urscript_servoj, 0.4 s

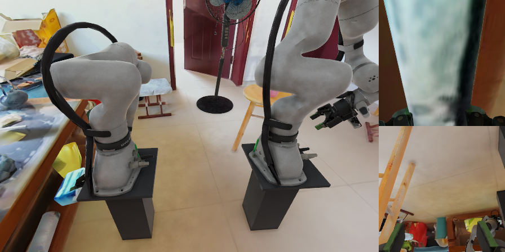R joints -27 32 -43 -132 47 109 5, 200 -611 338, 22 60 -77, -94 34 -1, 91. L joints -4 88 10 -127 87 126 -120, 46 577 87, -31 90 -30, 3 -30 -95, 56. Camera -524 66 847, 82 -5 -57, -6 -100 0
servoj([-0.4730, 0.5520, -0.7456, -2.3084, 0.8281, 1.9049, 0.0787]) # right
rq_move(0) # right
servoj([-0.0699, 1.5276, 0.1820, -2.2249, 1.5233, 2.1909, -2.0901]) # left
rq_move(98) # left

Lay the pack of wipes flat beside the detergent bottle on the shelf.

servoj([0.0245, 1.5960, 0.2995, -2.1446, 1.6460, 2.2567, -2.0964]) # left
rq_move(212) # left
